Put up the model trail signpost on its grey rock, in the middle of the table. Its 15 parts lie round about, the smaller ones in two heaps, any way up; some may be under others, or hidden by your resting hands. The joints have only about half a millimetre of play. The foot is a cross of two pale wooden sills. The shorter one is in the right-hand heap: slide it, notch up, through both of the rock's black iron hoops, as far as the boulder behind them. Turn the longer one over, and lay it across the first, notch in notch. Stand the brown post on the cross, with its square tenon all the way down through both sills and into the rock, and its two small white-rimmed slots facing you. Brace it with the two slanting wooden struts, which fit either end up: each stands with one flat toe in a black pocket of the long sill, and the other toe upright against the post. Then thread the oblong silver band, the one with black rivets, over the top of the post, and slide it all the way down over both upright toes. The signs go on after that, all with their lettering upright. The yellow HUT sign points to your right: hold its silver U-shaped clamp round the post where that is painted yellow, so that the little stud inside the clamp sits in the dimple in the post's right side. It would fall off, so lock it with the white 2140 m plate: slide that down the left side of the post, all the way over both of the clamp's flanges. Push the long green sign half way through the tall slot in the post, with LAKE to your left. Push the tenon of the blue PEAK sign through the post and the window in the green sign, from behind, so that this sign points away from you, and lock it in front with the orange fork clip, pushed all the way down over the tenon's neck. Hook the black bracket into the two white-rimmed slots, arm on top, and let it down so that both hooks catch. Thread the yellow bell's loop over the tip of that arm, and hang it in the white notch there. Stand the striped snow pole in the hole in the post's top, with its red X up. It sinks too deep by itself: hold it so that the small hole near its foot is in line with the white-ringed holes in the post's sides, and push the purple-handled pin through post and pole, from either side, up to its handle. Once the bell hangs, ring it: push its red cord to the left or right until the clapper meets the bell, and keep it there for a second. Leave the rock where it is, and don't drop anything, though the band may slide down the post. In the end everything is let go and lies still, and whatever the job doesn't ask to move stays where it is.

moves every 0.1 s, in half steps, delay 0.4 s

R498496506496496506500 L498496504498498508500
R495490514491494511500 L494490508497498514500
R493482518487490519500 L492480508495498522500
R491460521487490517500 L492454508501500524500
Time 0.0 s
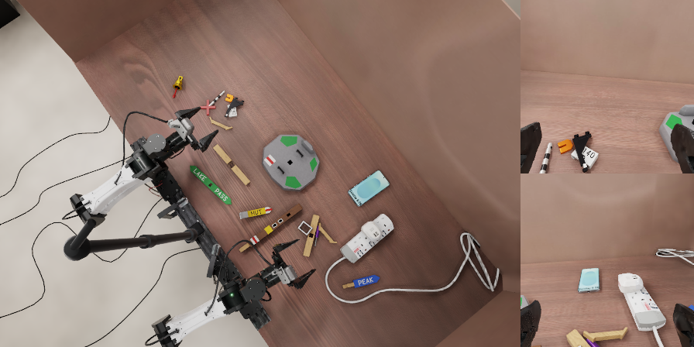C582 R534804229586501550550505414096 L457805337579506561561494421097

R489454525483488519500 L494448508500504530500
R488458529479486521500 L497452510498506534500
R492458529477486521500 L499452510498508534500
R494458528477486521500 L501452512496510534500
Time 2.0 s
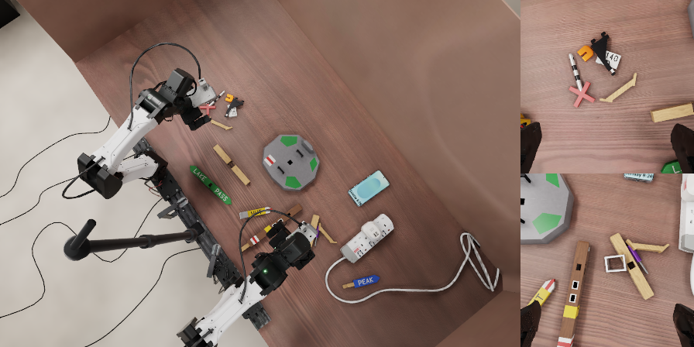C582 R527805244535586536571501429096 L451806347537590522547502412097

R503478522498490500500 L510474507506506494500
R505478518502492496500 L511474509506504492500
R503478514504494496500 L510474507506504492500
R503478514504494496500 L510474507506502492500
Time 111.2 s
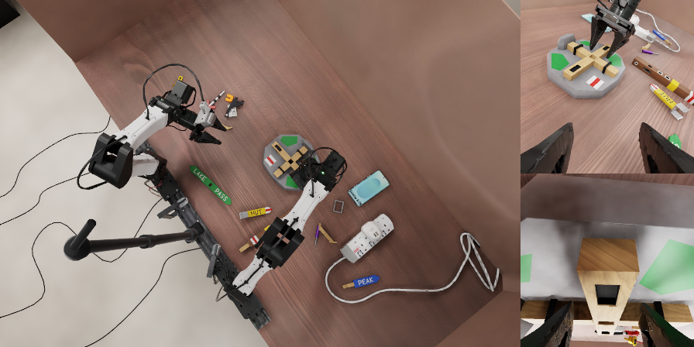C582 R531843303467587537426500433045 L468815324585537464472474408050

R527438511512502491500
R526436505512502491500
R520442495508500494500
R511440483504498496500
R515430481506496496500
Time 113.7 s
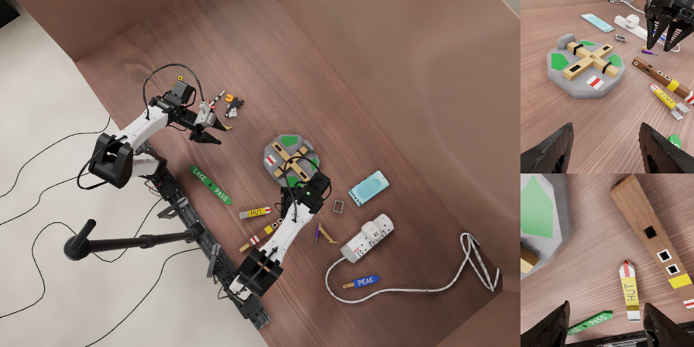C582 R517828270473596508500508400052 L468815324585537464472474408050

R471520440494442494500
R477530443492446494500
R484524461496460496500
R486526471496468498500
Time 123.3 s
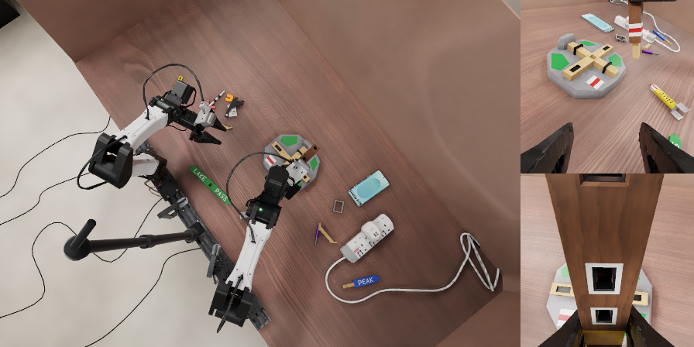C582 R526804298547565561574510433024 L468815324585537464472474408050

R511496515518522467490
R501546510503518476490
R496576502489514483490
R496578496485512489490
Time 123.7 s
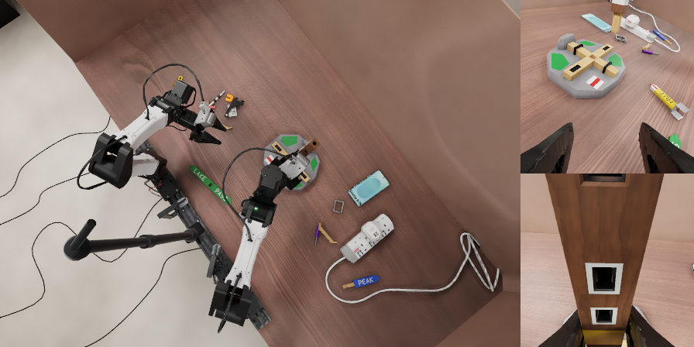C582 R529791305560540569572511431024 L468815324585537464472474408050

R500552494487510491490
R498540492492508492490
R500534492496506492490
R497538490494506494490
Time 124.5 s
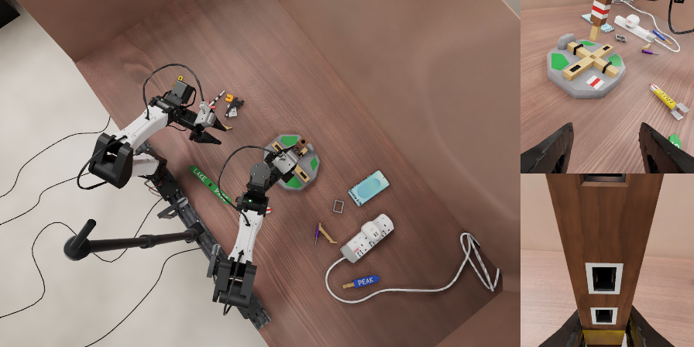C582 R528800311569527567569505427024 L468815324585537464472474408050

R497530490496506494490
R497530490496504494490
R499526490496504496490
R499518490494504496490
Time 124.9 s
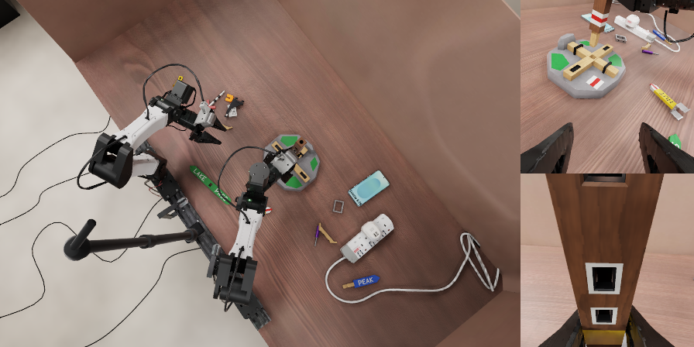C582 R528804311569527567569504427024 L468815324585537464472474408050

R499512490496506496490
R499510490496506496490
R499510490496504498490
R501510490496504498490
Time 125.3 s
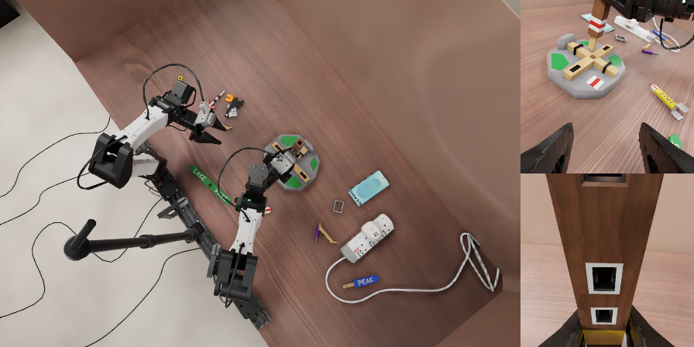C582 R527806311570526567569503427024 L468815324585537464472474408050

R502510492
R500506494
R500504496
hold
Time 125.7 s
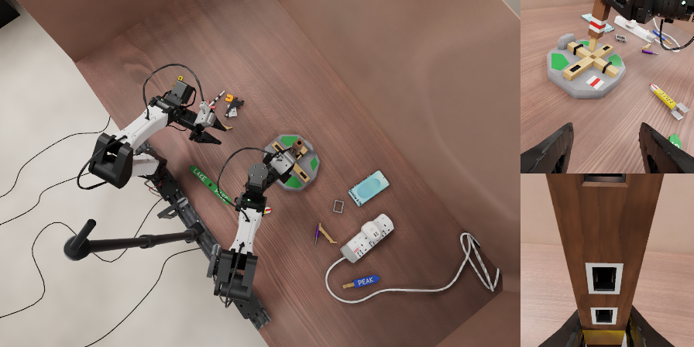C582 R527807311570526566568502427024 L468815324585537464472474408050

hold
hold
hold
R500502500
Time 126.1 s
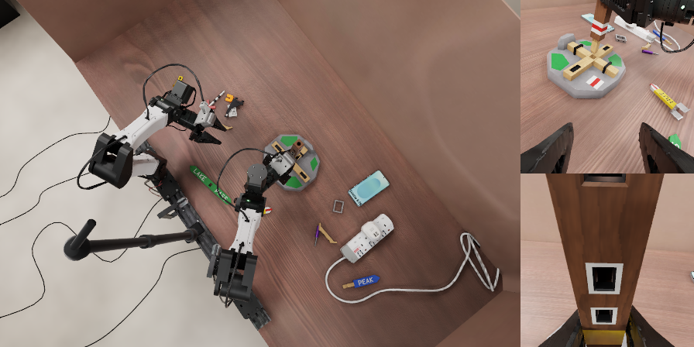C582 R527808310571527565567501426024 L468815324585537464472474408050

R500504500
R500510500
R498514500
R498514500
R500512500
R500508500
R500506500
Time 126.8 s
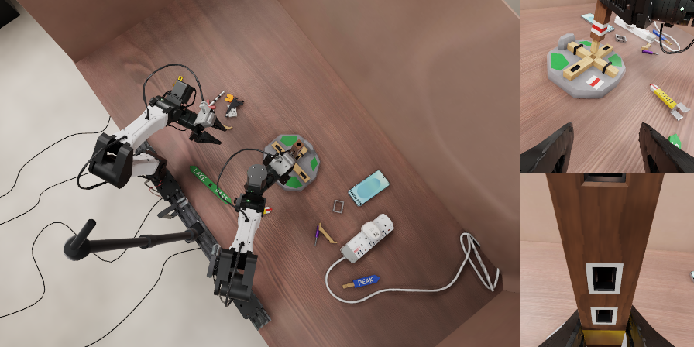C582 R527808310571526565567501426024 L468815324585537464472474408050

R500506500
R500506500
R500504500
R500504500
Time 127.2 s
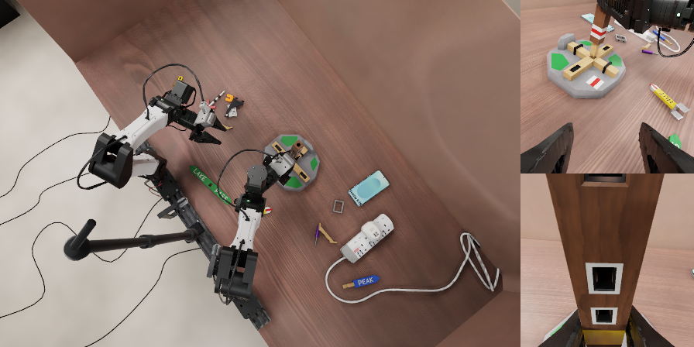C582 R527810310571526565567501426024 L468815324585537464472474408050

R500504502
R500506500
R500506500
hold
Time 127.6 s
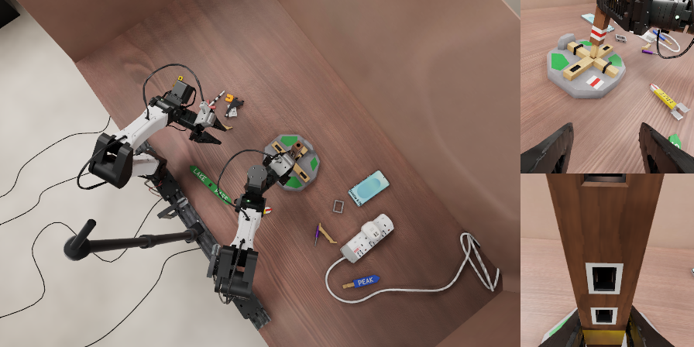C582 R527811310571526565567501426024 L468815324585537464472474408050

R500504500
hold
R500506500
R500506500
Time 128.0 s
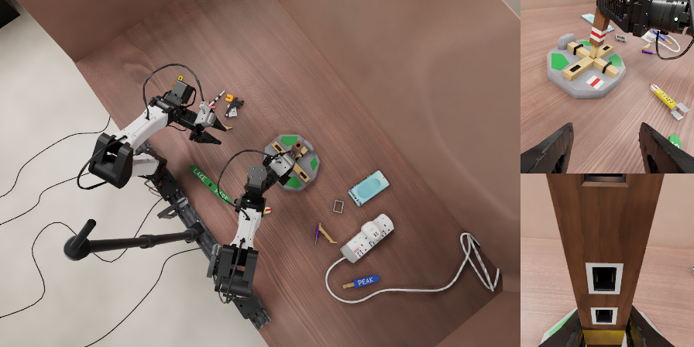C582 R527811310571526565567501426024 L468815324585537464472474408050

R500504502
hold
hold
hold
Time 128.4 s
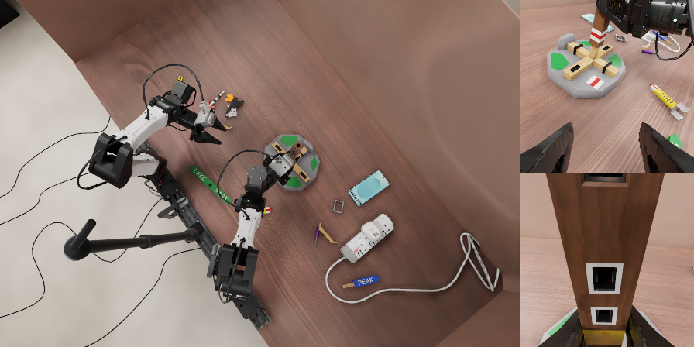C582 R527812310571526565567501426024 L468815324585537464472474408050

hold
R500500502
R500502502500500498490
R500506502
R500508500
R500510500
R500512500
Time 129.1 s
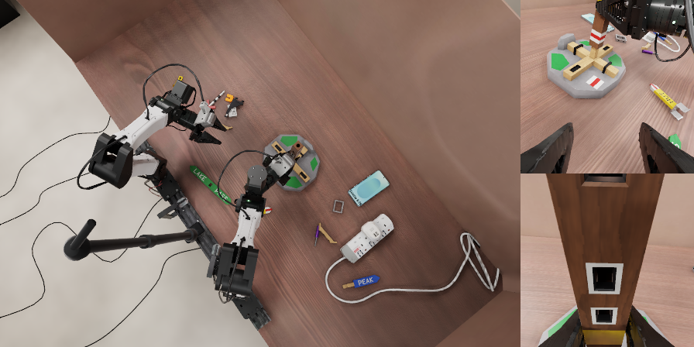C582 R527813310571526565567501426024 L468815324585537464472474408050

R500514500
R502514500
R502516500
R502516500
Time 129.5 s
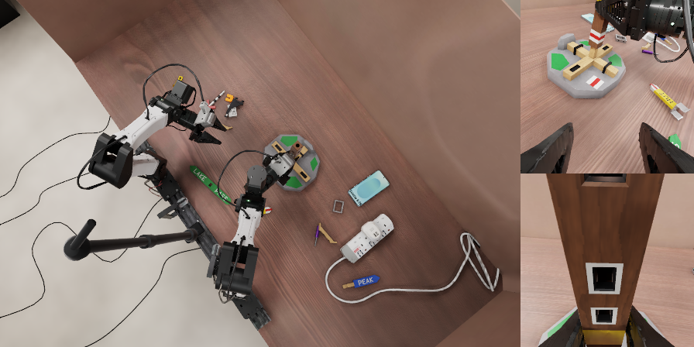C582 R527813310572525565567500426024 L468815324585537464472474408050

R502518500
R502518500
R502520500
R502520500
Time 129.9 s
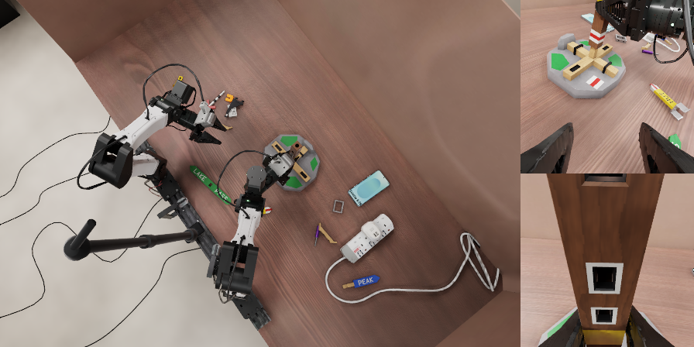C582 R527813310572525565567500426024 L468815324585537464472474408050

R502522500
R502522500
R502524502
R502526502
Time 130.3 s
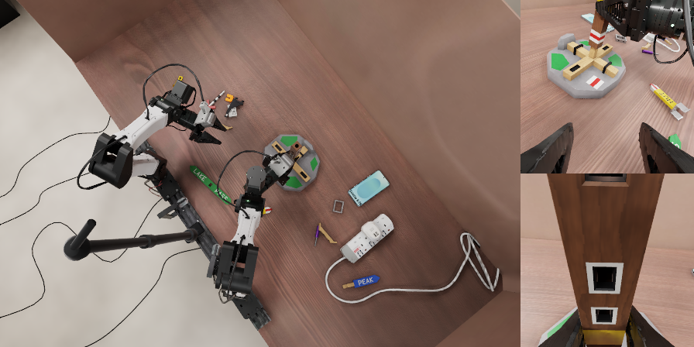C582 R527813310572524565567500426024 L468815324585537464472474408050

R502528502
R500528502
R500528500496498504490
R500528500496498504490
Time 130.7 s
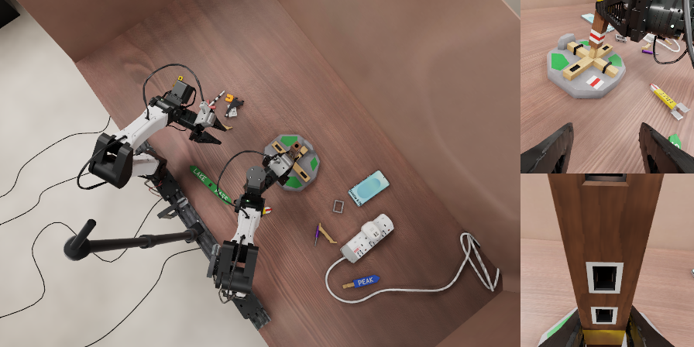C582 R527813310572524565567500426024 L468815324585537464472474408050

R500528500496498504490
R500528500496498504490
R500528500494498504490
R500528500494498506490
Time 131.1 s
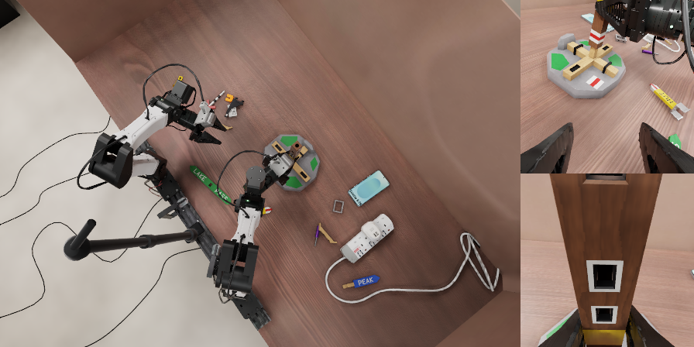C582 R527813310573523565566500425024 L468815324585537464472474408050

R500528500494498506490
R498526502496498504490
R500510500
R500506500
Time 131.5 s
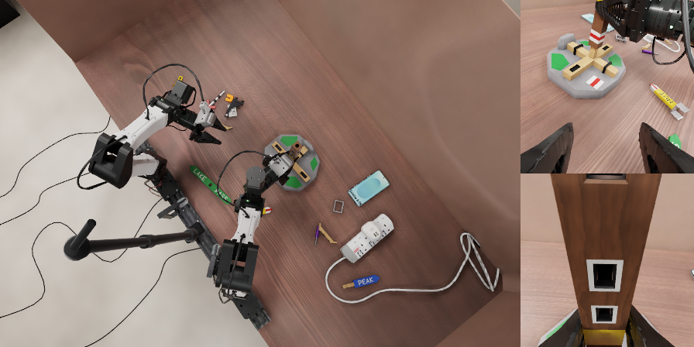C582 R527813310573523565566500425024 L468815324585537464472474408050

R500504498
hold
hold
hold
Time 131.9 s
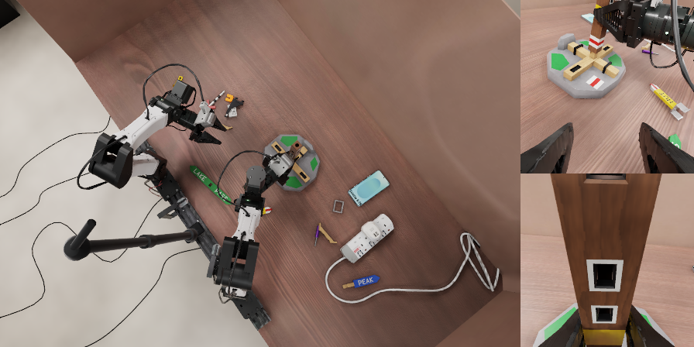C582 R527816310573525564567499425024 L468815324585537464472474408050

hold
hold
hold
hold
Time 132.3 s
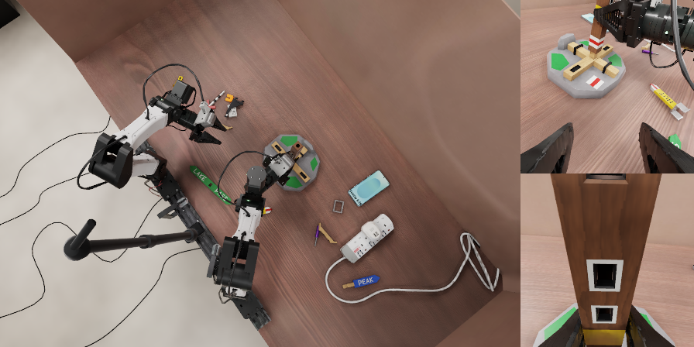C582 R527816310572525564566500425024 L468815324585537464472474408050

R496506500
R496510500502500498490
R498514498
R500516500
R500518502
R500520502
R500522502
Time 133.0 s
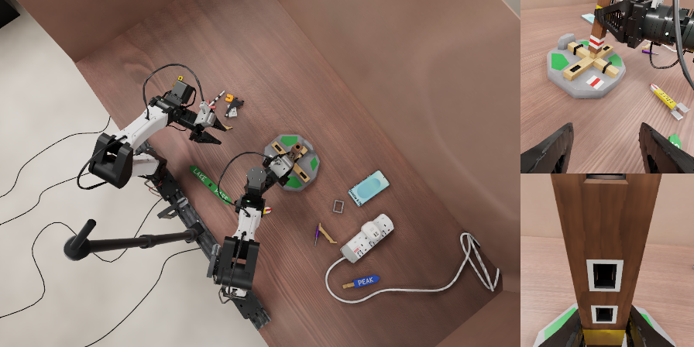C582 R527816310572524565566501425024 L468815324585537464472474408050

R500518500
R500516500
R500514500
R500510500
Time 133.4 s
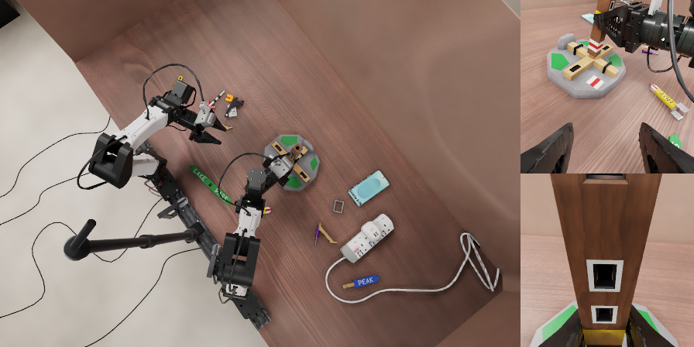C582 R527819310573524565566501425024 L468815324585537464472474408050

R500506500
R500504500
R500504502
R500504500
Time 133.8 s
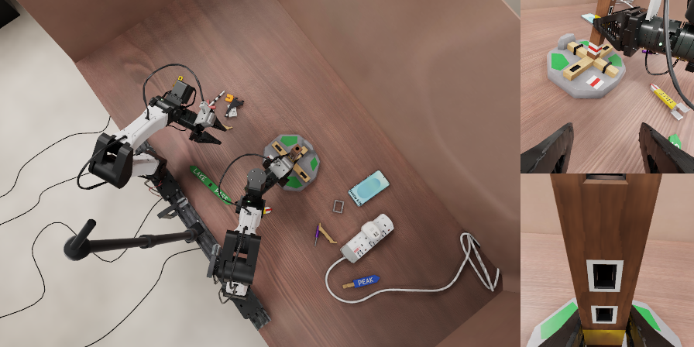C582 R527820309572524565567501425024 L468815324586537464472474408050

hold
hold
R500502500498500498525
R500502500498500498525
R500498500500502498516
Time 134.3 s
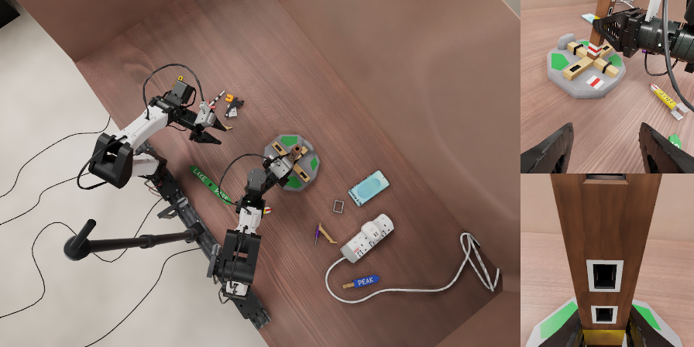C582 R527821310572524565567501425024 L468815324586537464472474408050

R500486502
R500486502
R502486502
R504486502
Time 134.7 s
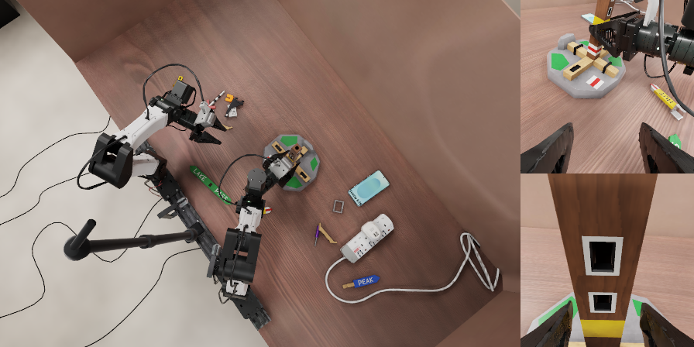C582 R527823309572525565567500426047 L468815324586537464472474408050

R504486502
R502486504
R502488504
R500488504
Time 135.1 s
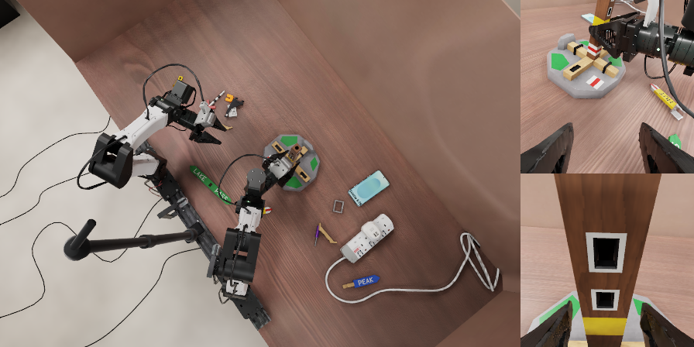C582 R527823309572525565567500426047 L468815324586537464472474408050

R500488504
R500490504
R500490504
R500490504
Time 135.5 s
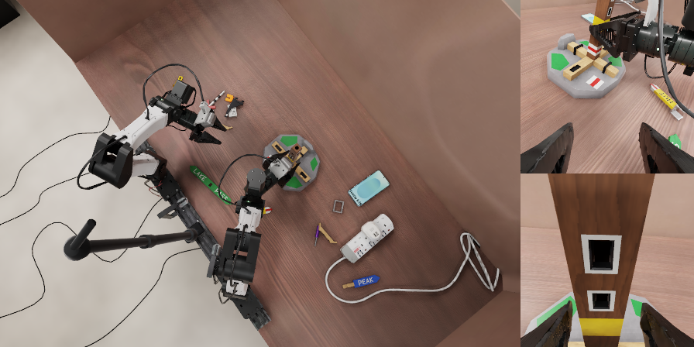C582 R527823309573525564566499425047 L468815324586537464472474408050

R500494502
R500494502
R500496500
R500496500
hold
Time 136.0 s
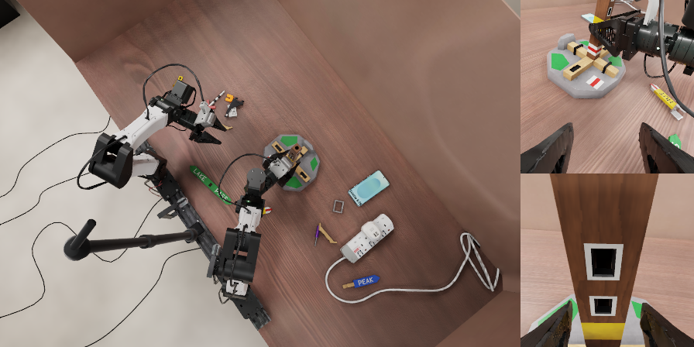C582 R527822309573524564566500425047 L468815324586537464472474408050

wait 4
R496482496504500500500 L506506508504504506477
R492466492508500500500 L513512513509506512477
R483472483 L509524524515506521488
R476494473 L504532528524506527500
R466526458490502503500 L494544534530506534500
R461544448484502503500 L490550539534508538500
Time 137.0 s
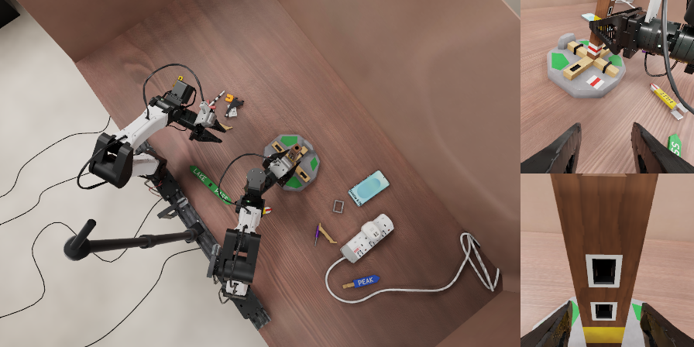C582 R527820310573523565566501425047 L468815325585538463472474408033

R474538457488504505500 L484552543536510542500
R490530468492504504500 L481552547538512542500
R501528478494506504500 L475550549539514544500
R501530480494504504500 L471548550539516544500
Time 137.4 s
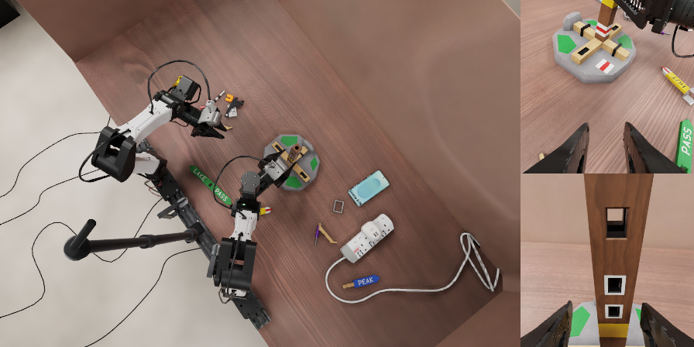C582 R522815308572520567568502426047 L468820328578552465473478406027

R501530482494504504500 L469544550537516544500
R499530482492502504500 L467540552537518544500
R499524488494502502500 L465534552535518544500
R500512492 L465530550532518542500
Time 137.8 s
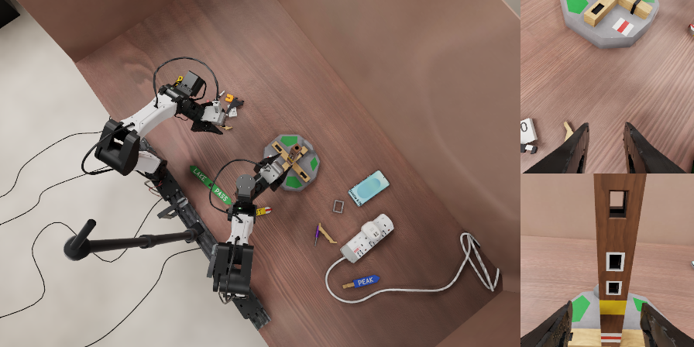C582 R520815305572521566567501426047 L466827334564571471472486405027

R500506496 L474520538526516531500
R500504498 L478520533522514527500
L482520529517514525500
L485518525515512523500
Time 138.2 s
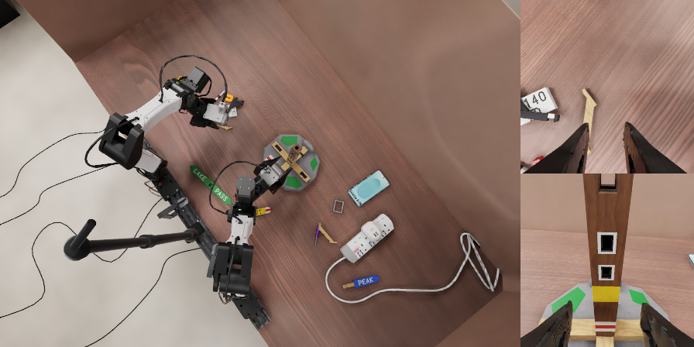C582 R520818303573523565566500425047 L461832340546586479468494406027

L489518519513510517500
L491518517511508513500
L493520512507508512500
L495522512507508512500
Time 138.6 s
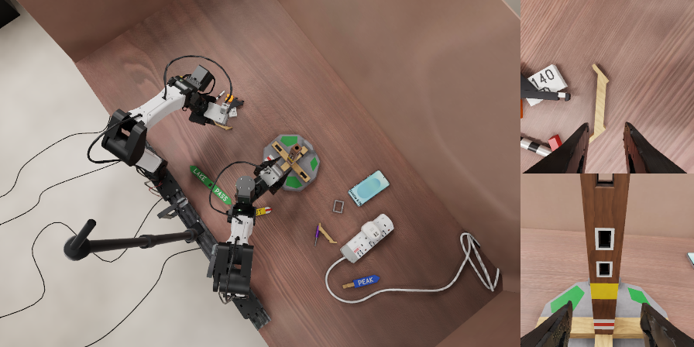C582 R520819303573524564566500425047 L458835344533593485463498407027

L497522510507508510500
L496518508506506508500
L496516504504506508500
L496514500502506508500
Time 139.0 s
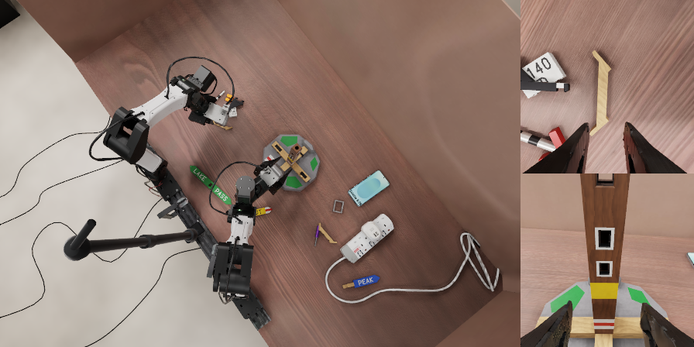C582 R520819303573524564566500425047 L456838346528595487461499408027

L496514498502506506500
L496512500502504506500
L496512498500504506500
L496512496500504504500
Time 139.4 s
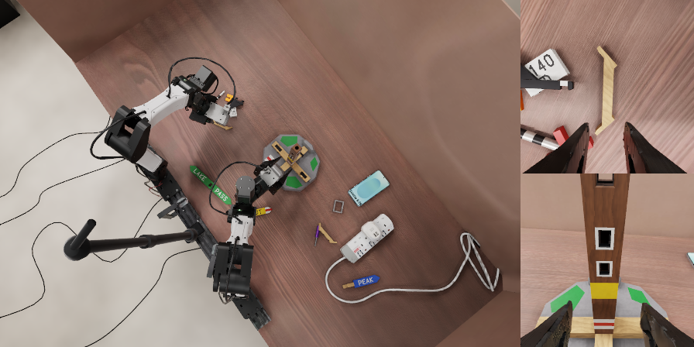C582 R520819303573524564566500425047 L456839347526596489460500408027

L496508498
L498504498
hold
hold
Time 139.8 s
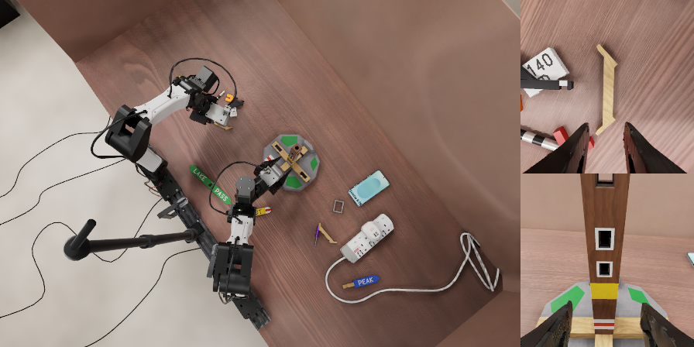C582 R520819303573524564566500425047 L456840347524596489459500409027

hold
hold
hold
hold
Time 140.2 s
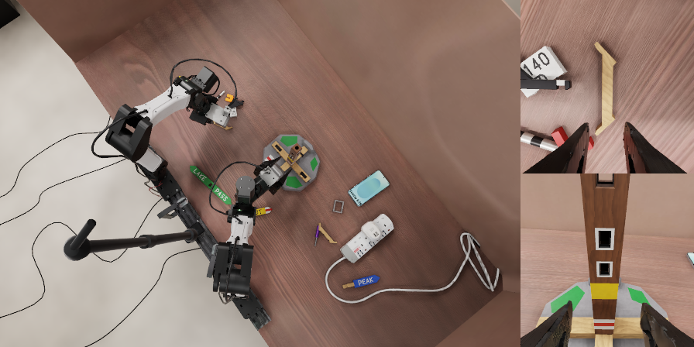C582 R520819303573524564566500425047 L456840347524597490458500409027

L502508500
L502514498
L502520498
L502520496
L502518498498498502500
L502518498
L502516498
L500516498
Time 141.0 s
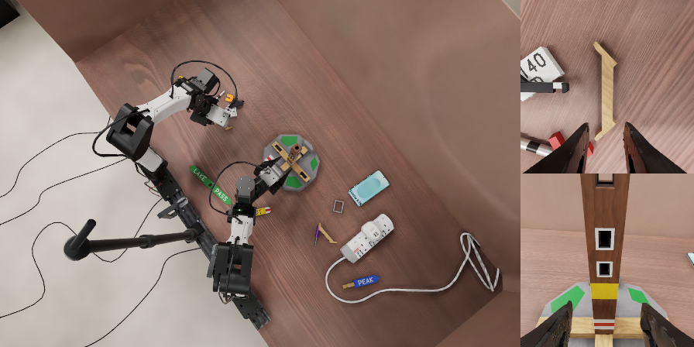C582 R520819303573524564566500425047 L456843347524597490458501409027

L500514498
L500512498
L500512498
L502510500
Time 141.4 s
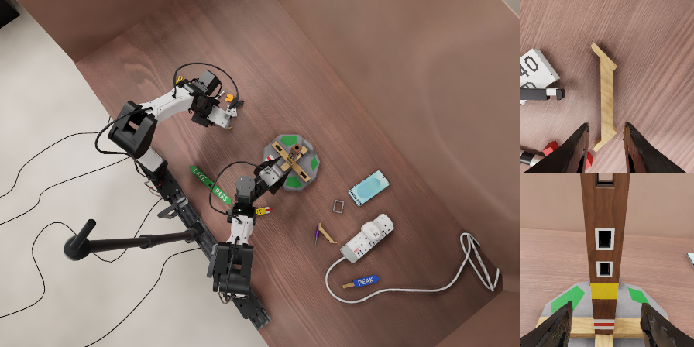C582 R520819303573524564566500425047 L457846347523597490457501410027

L500510500
L500508500
L500508500
L500506500
